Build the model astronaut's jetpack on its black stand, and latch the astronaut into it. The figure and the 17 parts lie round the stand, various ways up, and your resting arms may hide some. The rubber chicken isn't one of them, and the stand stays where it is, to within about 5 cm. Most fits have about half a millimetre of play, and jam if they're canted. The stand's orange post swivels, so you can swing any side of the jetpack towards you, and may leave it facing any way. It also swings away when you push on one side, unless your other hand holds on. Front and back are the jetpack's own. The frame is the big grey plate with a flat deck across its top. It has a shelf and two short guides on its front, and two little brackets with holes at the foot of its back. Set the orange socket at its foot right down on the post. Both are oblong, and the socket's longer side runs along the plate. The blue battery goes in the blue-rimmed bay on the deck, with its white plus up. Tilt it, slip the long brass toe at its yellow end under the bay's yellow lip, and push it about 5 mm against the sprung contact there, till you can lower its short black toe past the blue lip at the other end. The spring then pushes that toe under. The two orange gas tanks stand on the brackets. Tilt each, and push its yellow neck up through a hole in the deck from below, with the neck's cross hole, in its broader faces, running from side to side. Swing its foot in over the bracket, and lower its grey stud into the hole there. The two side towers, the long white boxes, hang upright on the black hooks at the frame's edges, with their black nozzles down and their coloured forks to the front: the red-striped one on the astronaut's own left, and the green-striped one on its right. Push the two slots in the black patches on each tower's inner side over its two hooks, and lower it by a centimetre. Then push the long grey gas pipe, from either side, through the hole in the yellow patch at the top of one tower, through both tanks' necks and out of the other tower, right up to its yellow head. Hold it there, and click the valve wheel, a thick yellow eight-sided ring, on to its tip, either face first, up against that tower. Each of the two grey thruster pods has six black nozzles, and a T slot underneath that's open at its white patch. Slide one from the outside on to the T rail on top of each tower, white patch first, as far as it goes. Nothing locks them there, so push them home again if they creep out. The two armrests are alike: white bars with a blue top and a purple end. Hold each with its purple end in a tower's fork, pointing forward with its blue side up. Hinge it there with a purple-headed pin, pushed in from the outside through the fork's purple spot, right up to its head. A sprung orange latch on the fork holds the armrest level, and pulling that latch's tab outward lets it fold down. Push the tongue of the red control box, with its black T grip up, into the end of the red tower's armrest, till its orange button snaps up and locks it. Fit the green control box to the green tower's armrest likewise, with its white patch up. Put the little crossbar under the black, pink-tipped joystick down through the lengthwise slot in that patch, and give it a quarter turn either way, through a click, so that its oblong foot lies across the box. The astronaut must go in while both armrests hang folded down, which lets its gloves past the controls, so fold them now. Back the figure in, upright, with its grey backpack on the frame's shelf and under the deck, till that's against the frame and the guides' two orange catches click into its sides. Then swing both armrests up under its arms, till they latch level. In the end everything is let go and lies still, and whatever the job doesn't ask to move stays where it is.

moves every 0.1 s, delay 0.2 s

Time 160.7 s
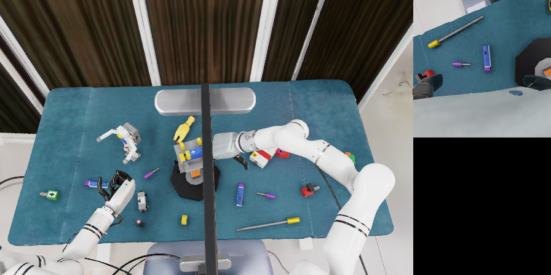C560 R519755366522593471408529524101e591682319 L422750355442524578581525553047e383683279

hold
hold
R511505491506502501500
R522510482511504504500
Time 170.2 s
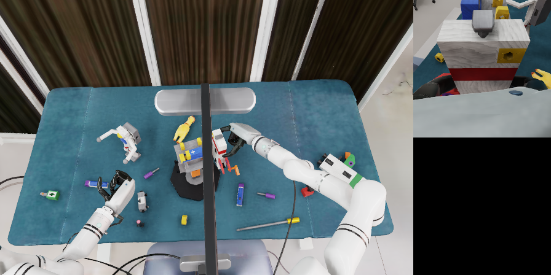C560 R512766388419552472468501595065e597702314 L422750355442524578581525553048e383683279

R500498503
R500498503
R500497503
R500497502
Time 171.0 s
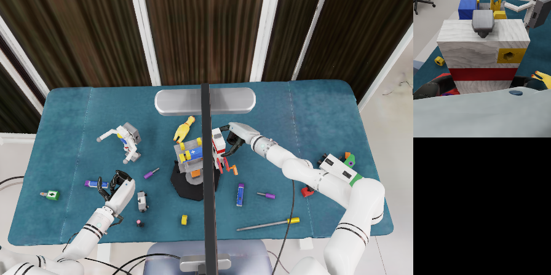C560 R511765389418550472469502595065e597701314 L422750355442524578581525553048e383683279

R499498500498501503490
hold
hold
hold
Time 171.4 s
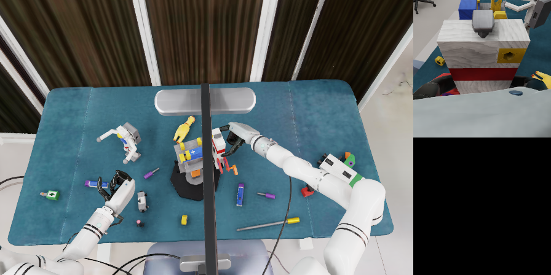C560 R511765388418551472468502595065e597702314 L422750355442524578581525553048e383683279

hold
R498500500
R496500500
R495500499
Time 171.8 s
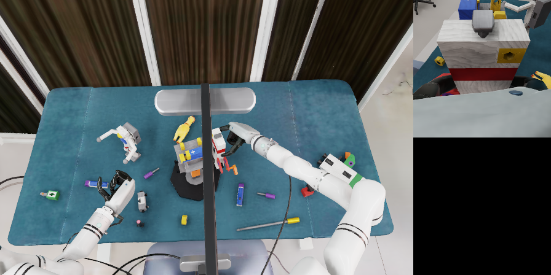C560 R511765389418550472469502595065e597702314 L422750355442524578581525553048e383683279

R494500498
R495500498
R495500498
R493500498
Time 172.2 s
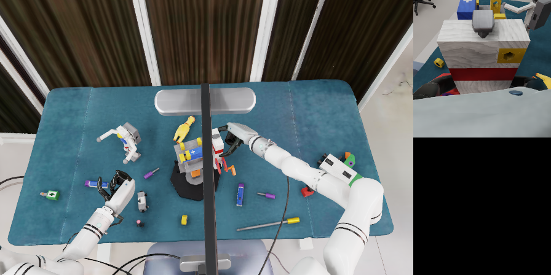C560 R510765388418550472469502595065e596701315 L422750355442524578581525553048e383683279

R491500497
R491499497
R495500498
R497500499
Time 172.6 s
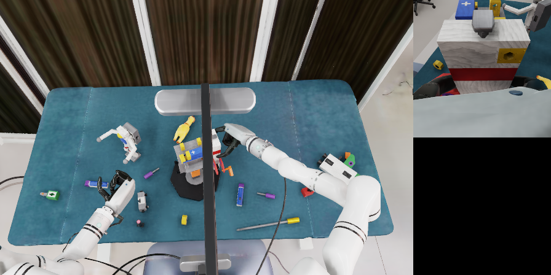C560 R507765387418550472469502595065e595700316 L422750355442524578581525553048e383683279

R498500499
R500500499
hold
hold
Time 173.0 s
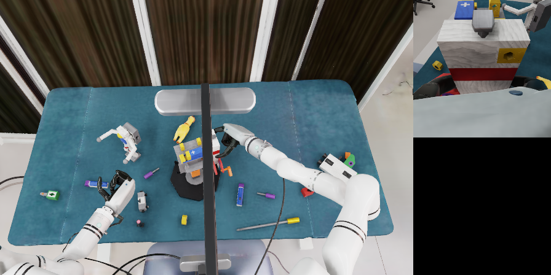C560 R507765387418550472469502595065e594700316 L422750355442524578581525553048e383683279

hold
hold
R498501500
R498502500500498500490
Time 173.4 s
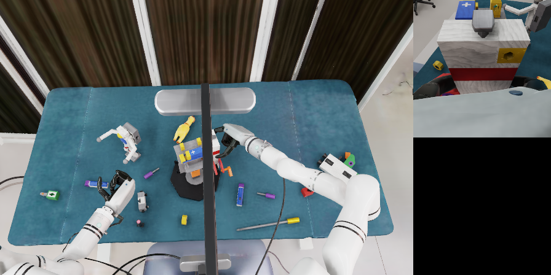C560 R507765387418550472469502595065e594700316 L422750355442524578581525553048e383683279

R498504500
R498505499
R499506498
R500506498
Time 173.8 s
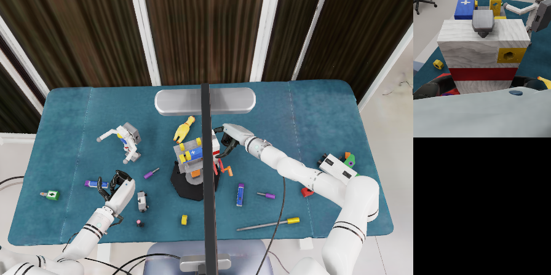C560 R506766387419550471467502594065e594702316 L422750355442524578581525553048e383683279

R500506500
R500506501
R500502500
R501501499
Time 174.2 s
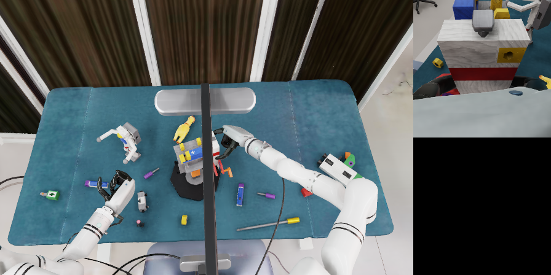C560 R506768387419550471467502594065e594704315 L422750355442524578581525553048e383683279

hold
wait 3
R500501499500500499534
R500501499500500499534
R500501500500500500525
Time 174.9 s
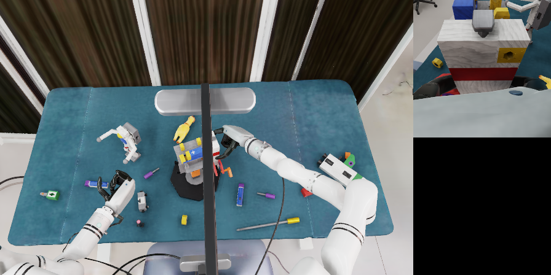C560 R507768387418550471467501594065e594705315 L422750355442524578581525553048e383683279

R500499501500500500506
hold
hold
hold
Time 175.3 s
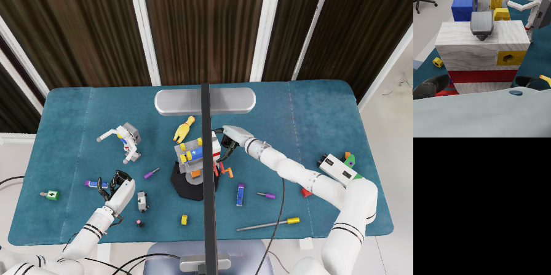C560 R507768387419551471467502594086e594705315 L422750355442524578581525553048e383683279

R508494503
R517489506500500501500
R524486510e511504489
R524487508
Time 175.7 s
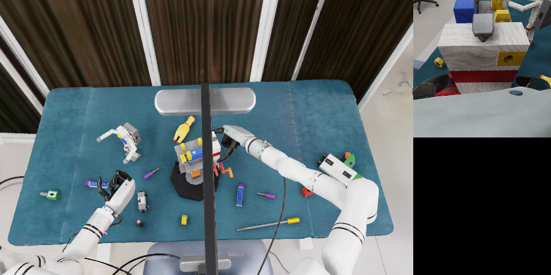C560 R508767388419550470466502594086e595704315 L422750355442524578581525553048e383683279

R529489506502504497500
R535491505503509495500
R536493504503511494500
R536497501502511493500
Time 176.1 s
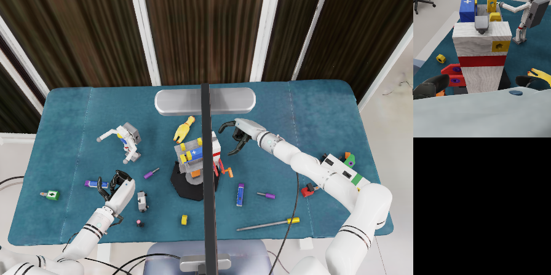C560 R518762391418551474471501596086e599701312 L422750355442524578581525553049e383683279

R536499499502511492500
R536501498501510493500
R536502496501510493500e502478495
R536505494501511492500
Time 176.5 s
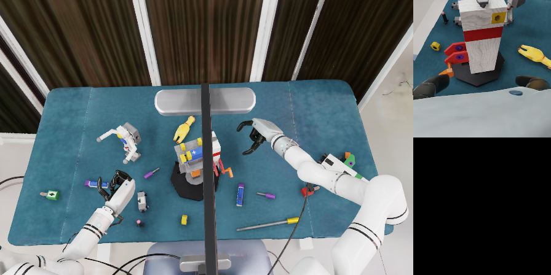C560 R532761391420559488486500599086e602686311 L422750355442524578581525553049e383683279

R534505494500511493500
R534505494500511493500
R535506493500511492500
R533506493499510492500
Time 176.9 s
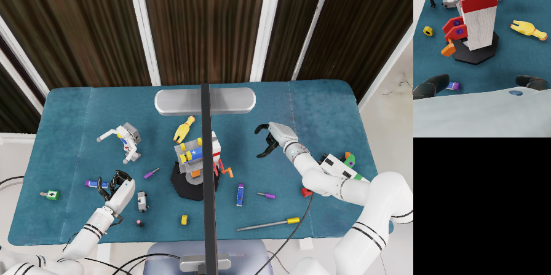C560 R546763389426567500500500600086e602678309 L422750355442524578581525553049e383683279

R532505493499510492500
R533506492499510492500
R532507491499510493500
R533507492499510492500
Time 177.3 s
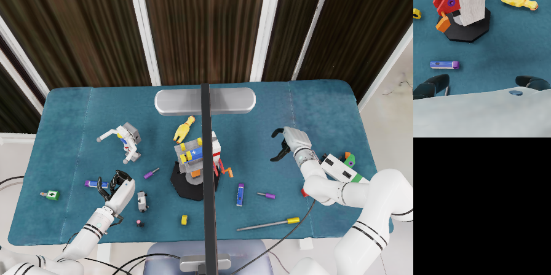C560 R560766386435575510515500599087e601674309 L422750355442524578581525553049e383683279

R534508491499509491500
R532507491499509492500
R531508490499509492500
R532509490499509491500
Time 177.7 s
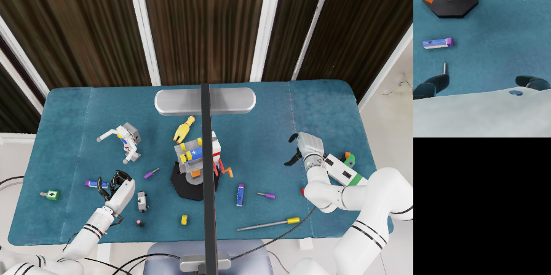C560 R574769383446583517528498596087e600673310 L422750355442524578581525553049e383683279

R531509491499509491500
R531509491498509492500
R531509490498509491500
R532509490499509491500
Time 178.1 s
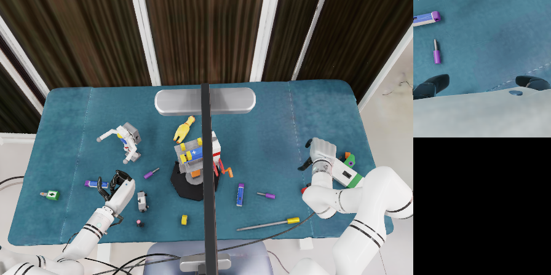C560 R587772380459589522540495592087e599676311 L422750355442524578581525553049e383683279

R531510491499508491500
R534510491498508491500
R534511489498508491500
R534512489498508491500
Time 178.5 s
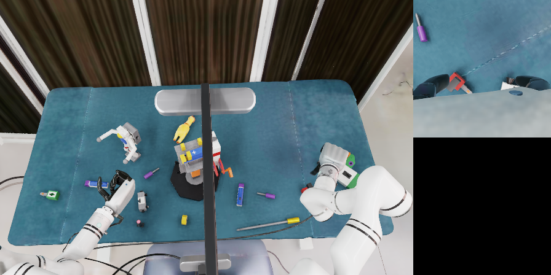C560 R600776377474593525549490586087e598680313 L422750355442524578581525553049e383683279

R533513490497508490500
R534513490497508490500
R532514491498508491500
R533515491498507491500
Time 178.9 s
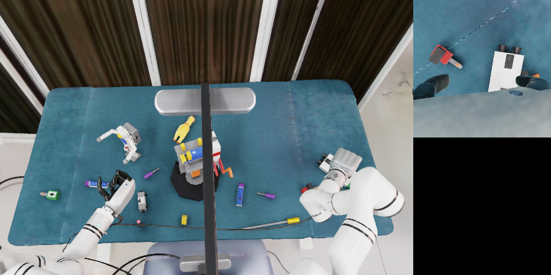C560 R614780374490596525557485581087e597686315 L422750355442524578581525553049e383683279

R532516491497507491500
R530519493497506492500
R524520495498505494500
R518518495498504495500
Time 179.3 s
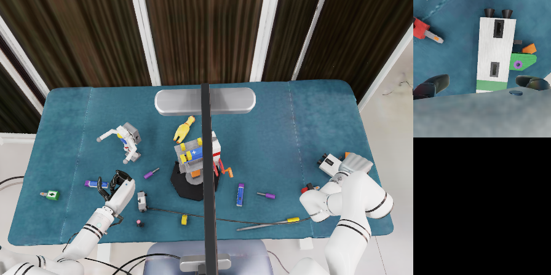C560 R627786371505597523563479575087e595694316 L422750355442524578581525553049e383683279

R514515496498503496500
R511512497499503497500
R508511498499502498500
R505510499
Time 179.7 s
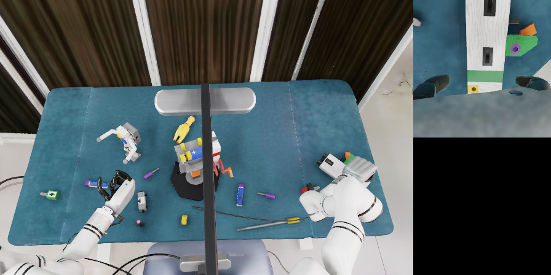C560 R635792371513597521565476572087e593703316 L422750355442524578581525553049e383683279

R504509499499501499500
R504508499
R503508500499501499500
R504508499
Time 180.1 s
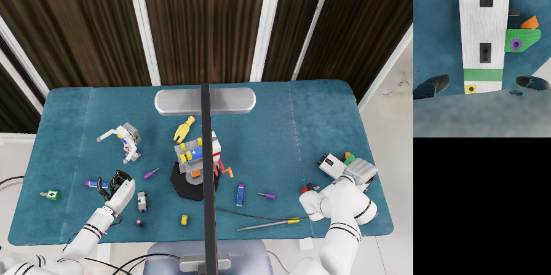C560 R637795371516597520566475571087e592707316 L422750355442524578581525553049e383683279

R503508499
R502505499
hold
hold
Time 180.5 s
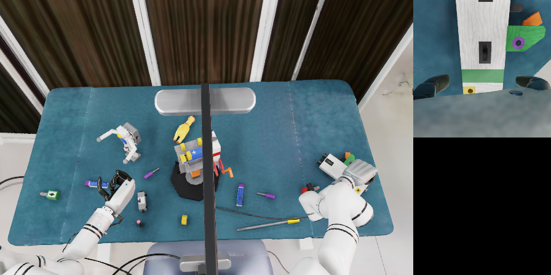C560 R638798371517597519566475571087e591710316 L422750355442524578581525553049e383683279

hold
R501509501499501499500
R502515502
R500516500
R501513500
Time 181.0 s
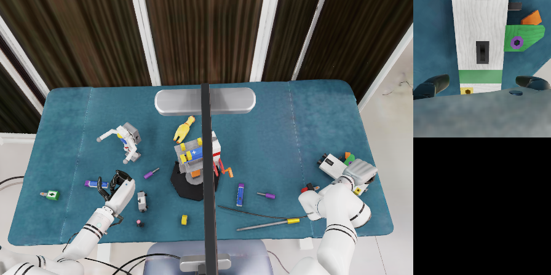C560 R639799372518597519566474570087e590712315 L422750355442524578581525553049e383683279

R502510501
R501510501
R501506500
R501506500
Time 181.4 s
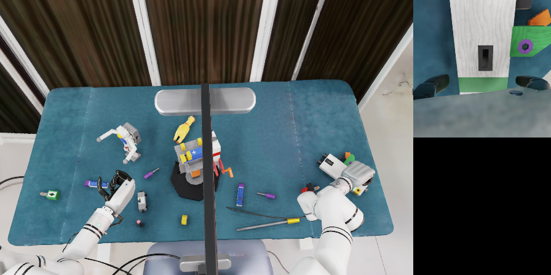C560 R639804372518597518567475570087e588717314 L422750355442524578581525553049e383683279

R501506500
R501508500
R501508501
R501505500
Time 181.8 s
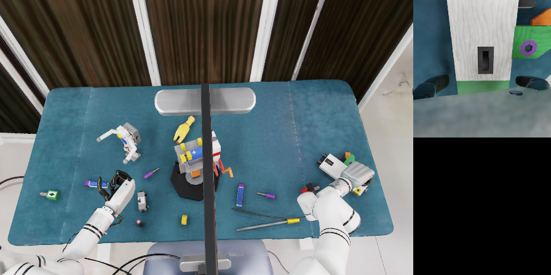C560 R640806372518597518567474570087e587720313 L422750355442524578581525553049e383683279

R500502499499500499460
R500500500500500499460
R500500500500500500460
R500501500500500500460
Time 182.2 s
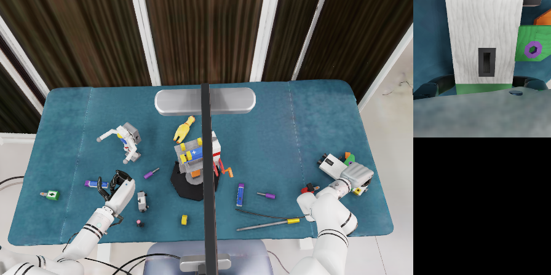C560 R640808373518597518566474570068e585722313 L422750355442524578581525553049e383683279

R500500500500500500460
R500500500500500500460
hold
hold
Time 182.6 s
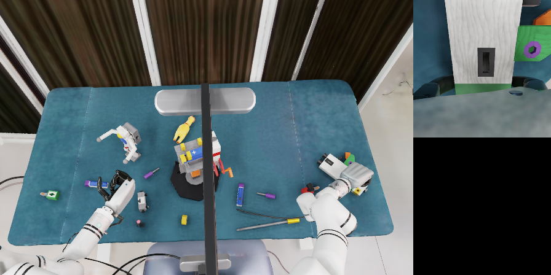C560 R640808373518597518566474570065e586721313 L422750355442524578581525553049e383683279

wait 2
R500489500
R500478500
R497466504500496500490
R493461507500492499490
R492459508500490499490
R496473506500494499490
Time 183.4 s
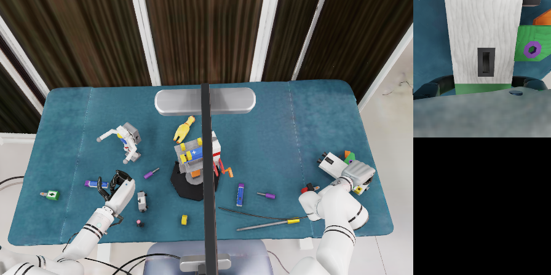C560 R638800372516597517564477574065e590712315 L422750355442524578581525553049e383683279

R493475506501494499490 L503497501502503503500
R484473505500491501490 L506493502504506507500
R483465509500488500490 L508491502505507509500
R492474508501493499490 L505494501504505505500
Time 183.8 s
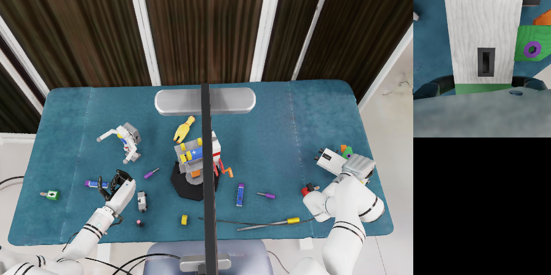C560 R633790373514598517555478580065e594700316 L423749356443521580582526552049e383683279

R489477506501493500490 L505495501504505505500
R481474505501490501490 L506493501505506508500
R479467509502487500490 L508491502505507508500
R488477507502492499490 L505494501503505505500
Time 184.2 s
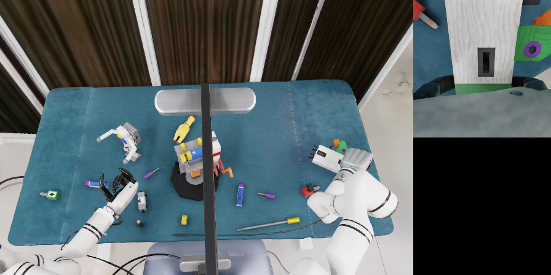C560 R627781375510598518545479587065e597689315 L426746356448510585583531547049e383682280

R487479506502492500490 L505494501504505506506
R480476505501489500490 L507493502505507508506
R476470508502487500490 L508492503506508509500
R475470508503487500490 L508491503507507509508
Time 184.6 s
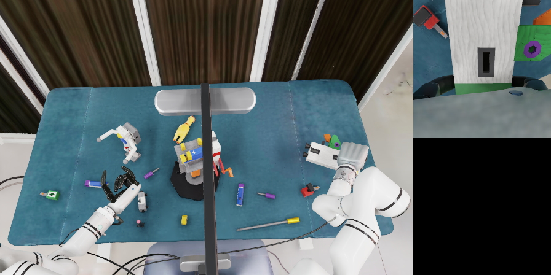C560 R620772376507598520532479592065e598680313 L428743357455501589583536542050e384680280

R475471507503487500490 L509491502507507509507
R477473506503488500490 L509492502506507508505
R476473506504487500490 L508492503507508509508
R474474505504486500490 L509491503508508510508
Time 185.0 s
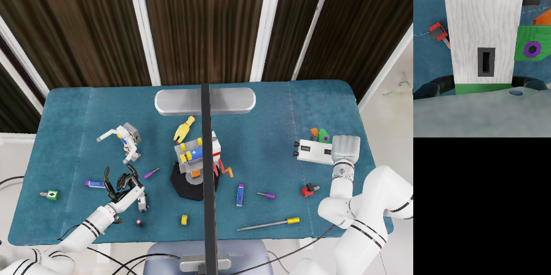C560 R610761378502597523515476596065e599671309 L432739358465487593582543537054e384679281

R478477504504488500490 L508492503507507508506
R478477504504488500490 L509492503507507508507
R475476504505486499490 L510491503508508509507
R478479503504488499490 L509492502507507508506
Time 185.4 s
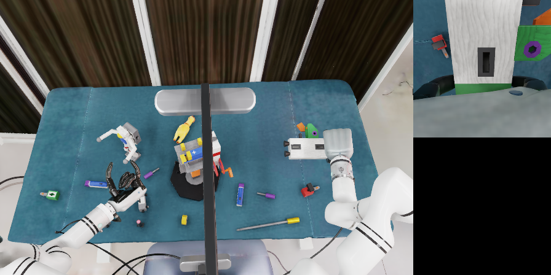C560 R600752379497596528497472596065e600664305 L435736359477474594580550533059e385678283

R478480502504488500490 L509492503507507508508e500498499
R474478502506487500490 L510492504509507509507e500498500
R478481502505489499490 L507492504508506508506
R478481502505488499490 L509493503507506507508
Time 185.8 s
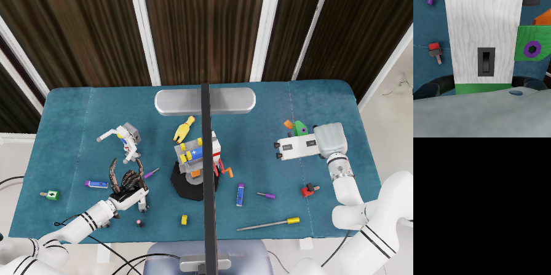C560 R589744380491594532480467592065e600660301 L439732360491463592577556530064e386676284

R474479503507486499490 L512491503509508509508
R478483502506489499490 L510493503508506507505
R478482502506489500490 L510492504509507507508
R473478502507486500490 L512492504510508509508
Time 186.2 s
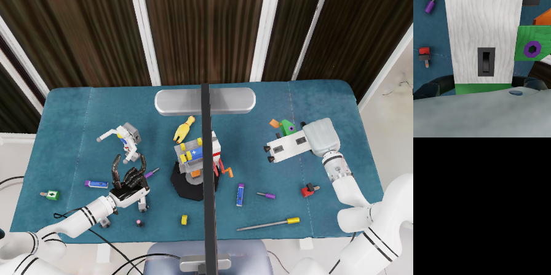C560 R580737380486592537464461585065e601658299 L443729362504452588573561530069e387676285

R478482502506489499490 L510492504508506507506
R478483501507489499490 L511493504508506506507
R472480501508486500490 L513492504511508508507
R476484501507489500490 L511494504508506506506
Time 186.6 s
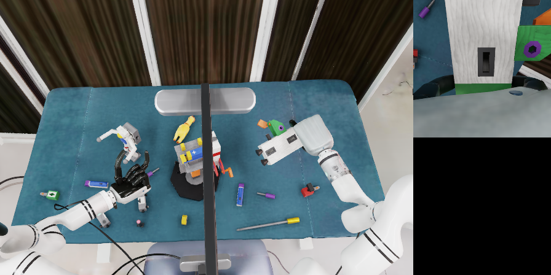C560 R571731380480589541451455575065e601657298 L447726363517444581569566531073e388675287

R477485501507489500490 L512493503508506506508
R471482500508486500490 L514492504511508509508
R477485500507489500490 L511494504508506506506
R476486499507489500490 L511494504508507506508
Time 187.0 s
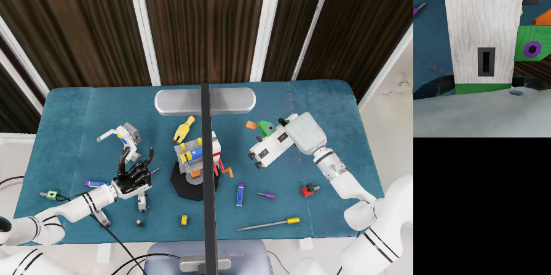C560 R561725380473585545439449561065e601658299 L451724365531437571564569533079e389675290

R470483499509486500490 L515494503511509508507
R475485499507489501490 L511494503509506506505e502503504
R475486499507489501490 L512495503509506505500
R470484498509486500490 L514494504511508507500
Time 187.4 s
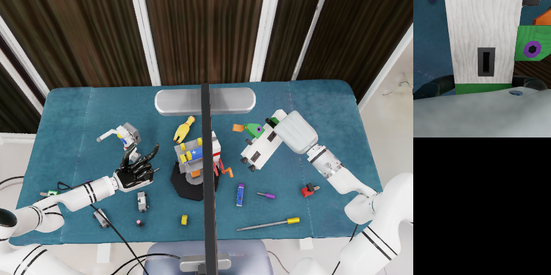C560 R552720379466581548430444545065e601660301 L455721366545432559560571536085e391675293

R475487498507489501490 L511496503508506505500
R476487498507490501490 L513494502509506505500
R470485497510487500490 L516495502512508507500
R475487497508489501490 L512495503509506505500
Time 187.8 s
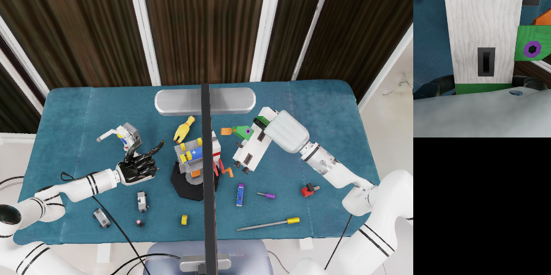C560 R543716378459577550425441529065e600663303 L460719368555430546558571540085e393676295

R476488496507489501490 L512496502509507505500
R470486496510486501490 L516495502512509507500
R475487496507489501490 L513496502508506504500
R476489495507490501490 L513496501508506504500
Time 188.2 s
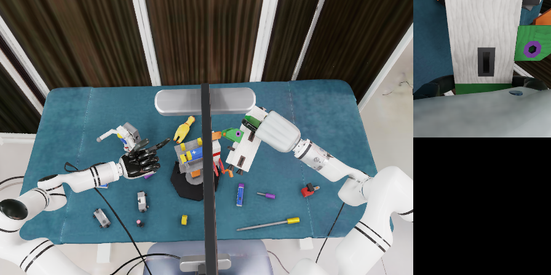C560 R533712377451571551421439510065e599666307 L464718369566431530555571544085e395677299

R470487495510487501490 L516496500512509506500
R476490495507490502490 L513495501509506504500
R476490494507490502490 L513496500509507504500
R470488493510487501490 L516496499512509506500
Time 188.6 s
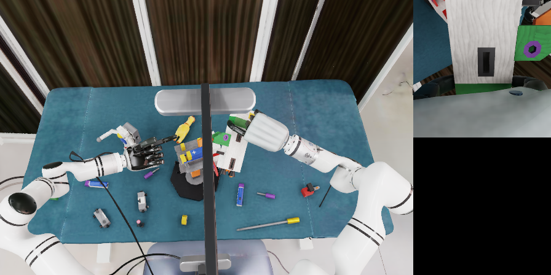C560 R523708375443565550422438491065e596670312 L470716370573433514554569549085e398677302

R475489493508489501490 L513496500509506503500
R476490493508489502490 L513496499509507503500
R471490492509487502490 L515496498511509505500
R475491492507490502490 L513495499509506503500
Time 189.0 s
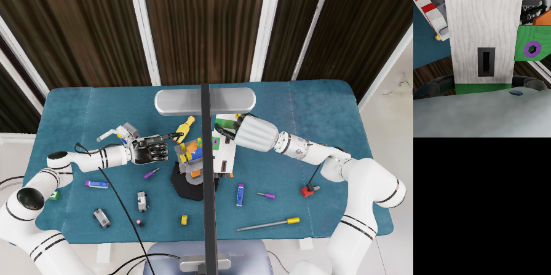C560 R514705373435559548425440473065e592674316 L474714370578437498554565552085e401678306

R479493493506491502490 L511496497508505502500
R480493493507491502490 L510497497508506503500
R479493492507491502490 L511495498508506503500
R483494493505493502490 L509497498506505502500
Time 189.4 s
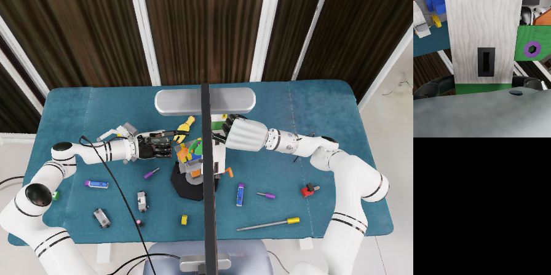C560 R505703370428554544431442458065e587679321 L479713369580443483556562556085e404679308

R490495496503496502490 L505499498503503501500
R492496496502496501490 L505498498504503501500
R491496496502496501490 L506497497505504501500
R490495495503496502490 L507497497505504501500
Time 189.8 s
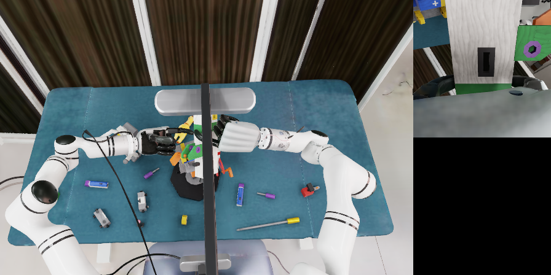C560 R500702368424550541435444449065e582682323 L481712369581447475557559557085e407679310

R492496496503496502490 L506498497504503501500
R492496496502496501490 L506497498504503501500
R492496496502496501490 L506497498505504501500
R493496496502497501490 L506498498504503501500
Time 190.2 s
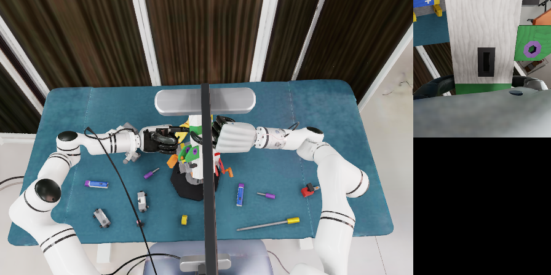C560 R497702367422548540438445444065e580684325 L483711368581450468558557558085e408679311

R496497497 L504499498
R498497498 L502500499
R499497498
R499497498
